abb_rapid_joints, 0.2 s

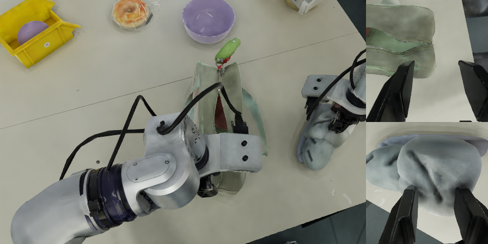R joints -112 -73 127 21 55 41 58, 285 -315 86, -2 -1 -100, 72 -69 -1, 33. L joints -107 37 -60 -16 -32 77 -78, 229 -21 183, -9 -31 -95, -96 29 0, 46. Camera 99 62 695, 41 -12 -90, -29 -96 0
T_ROB_R: MoveAbsJ [-111.8,-73.5,126.7,20.9,55.0,40.6,58.4], vmax, fine, tool0;
T_ROB_R: g_MoveTo 32.6;
T_ROB_L: MoveAbsJ [-107.0,37.2,-59.6,-15.9,-31.6,77.0,-77.6], vmax, fine, tool0;
T_ROB_L: g_MoveTo 45.5;

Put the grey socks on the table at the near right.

T_ROB_R: MoveAbsJ [-110.1,-73.0,126.0,21.4,56.5,40.1,57.0], vmax, fine, tool0;
T_ROB_R: g_MoveTo 0.0;
T_ROB_L: MoveAbsJ [-108.7,34.3,-61.6,-13.2,-31.6,77.2,-77.7], vmax, fine, tool0;
